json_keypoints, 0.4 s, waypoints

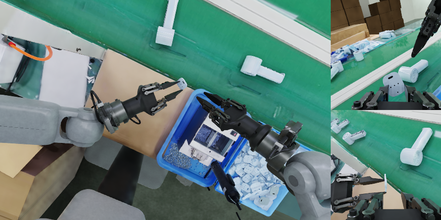R 430 -100 191, 13 78 -61, 64 -53 -55, 32. L 424 -27 152, 72 -64 -27, -69 -69 -20, 28. Camera 436 30 760, -15 -9 -98, 43 -90 1
{"right": {"points": [413.9, -194.4, 264.4, 413.3, -86.6, 205.6, 446.7, -114.3, 177.3]}, "left": {"points": [337.5, 50.1, 184.0, 407.0, -43.7, 147.1, 440.3, -10.5, 156.9]}}

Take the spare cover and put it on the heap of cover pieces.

{"right": {"points": [419.4, -185.0, 258.6, 416.7, -77.3, 199.9, 450.7, -104.3, 171.5]}, "left": {"points": [343.9, 40.5, 185.9, 412.8, -53.8, 150.5, 444.1, -24.3, 160.3]}}
